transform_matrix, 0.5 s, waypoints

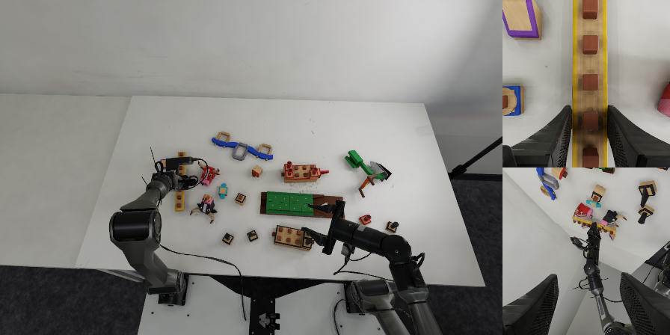R 169 -113 259, 45 77 -44, -85 23 -47, 59. L 368 339 31, 39 6 -92, 12 -99 -2, 31. Camera -81 34 996, 48 3 -88, 4 -100 -1
right matrix: 0.260 -0.853 0.452 0.169 -0.589 0.230 0.774 -0.113 -0.765 -0.468 -0.443 0.259; gripper: 0.059
left matrix: 0.911 0.122 0.394 0.368 0.106 -0.992 0.063 0.339 0.399 -0.015 -0.917 0.031; gripper: 0.031

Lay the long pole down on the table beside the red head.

right matrix: 0.260 -0.854 0.451 0.169 -0.588 0.231 0.775 -0.113 -0.766 -0.467 -0.442 0.258; gripper: 0.060
left matrix: 0.909 0.130 0.395 0.368 0.116 -0.991 0.060 0.339 0.400 -0.009 -0.917 0.025; gripper: 0.000
